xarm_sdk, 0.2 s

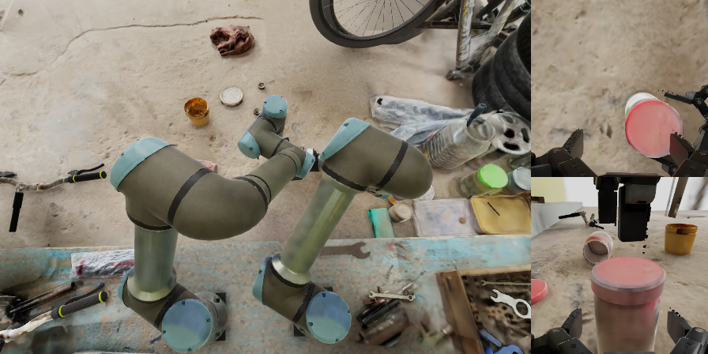R 566 -111 63, 17 93 -34, 98 -18 0, 87. L 566 -64 144, -2 2 -100, 9 -100 -2, 87. Camera 73 -5 1132, 38 -4 -93, -5 -100 2
right.set_servo_cartesian([566.1, -110.7, 62.6, 180.0, -70.3, 79.7])
right.set_gripper_position(845)
left.set_servo_cartesian([566.0, -64.4, 144.5, -178.7, 0.8, 5.3])
left.set_gripper_position(846)

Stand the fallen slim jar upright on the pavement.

right.set_servo_cartesian([557.2, -146.9, 76.0, 175.9, -66.3, 85.5])
right.set_gripper_position(850)
left.set_servo_cartesian([562.2, -5.4, 142.6, -175.9, 3.9, -17.9])
left.set_gripper_position(850)
